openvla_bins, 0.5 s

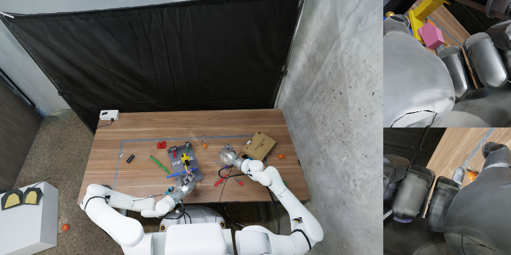R 227 138 1328, 26 -47 84, 96 20 -19, 36, tips -44 -142 232, -41 -187 234, -13 -144 130, 6 -146 130, 25 -150 123. L -34 281 1336, -12 -73 67, 99 -9 7, 47, tips -40 135 237, -39 190 237, -12 143 138, 9 144 134, 28 149 125. Camera 1391, -2 -56 -83

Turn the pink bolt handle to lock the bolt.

128 128 128 128 128 128 105 128 128 128 128 128 128 128 128 128 128 128 128 128 128 128 110 133 126 128 128 128 134 128 128 128 128 128 128 128 128 128 128 128 128 128 128 128
